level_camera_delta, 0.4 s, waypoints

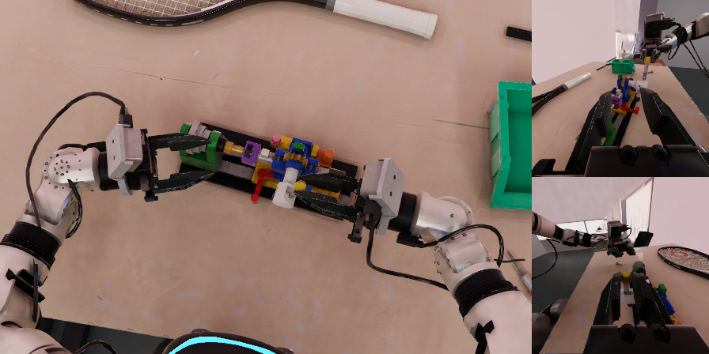R 48 772 210, -96 4 26, 27 8 96, 14. L -79 791 253, 99 -3 14, 14 -2 -99, 38. Camera 936, 0 96 28, 100 0 0

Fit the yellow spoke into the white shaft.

R500500504502501501486 L500500500500500500501
